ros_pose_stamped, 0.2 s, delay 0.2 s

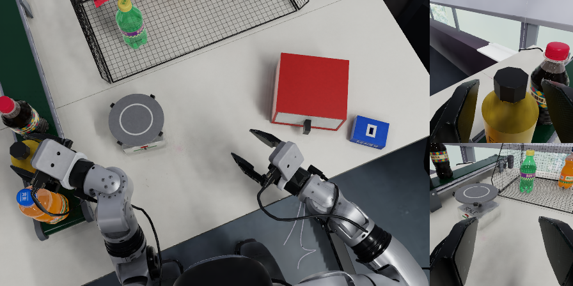R 285 -109 164, 79 60 -11, 60 -80 -1, 54. L 351 269 222, 57 81 -10, 82 -58 -2, 54. Camera 78 4 941, 28 -7 -96, -25 -97 0
right_pose: {position: {x: 0.2847, y: -0.1092, z: 0.1637}, orientation: {x: -0.705, y: -0.235, z: -0.633, w: 0.215}}
right_gripper: {position: 0.0536}
left_pose: {position: {x: 0.3505, y: 0.2691, z: 0.2221}, orientation: {x: -0.662, y: -0.334, z: -0.593, w: 0.315}}
left_gripper: {position: 0.0542}

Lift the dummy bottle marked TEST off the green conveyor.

right_pose: {position: {x: 0.2846, y: -0.1092, z: 0.1635}, orientation: {x: -0.705, y: -0.235, z: -0.633, w: 0.215}}
right_gripper: {position: 0.0553}
left_pose: {position: {x: 0.3605, y: 0.2815, z: 0.2176}, orientation: {x: -0.662, y: -0.339, z: -0.592, w: 0.310}}
left_gripper: {position: 0.0118}
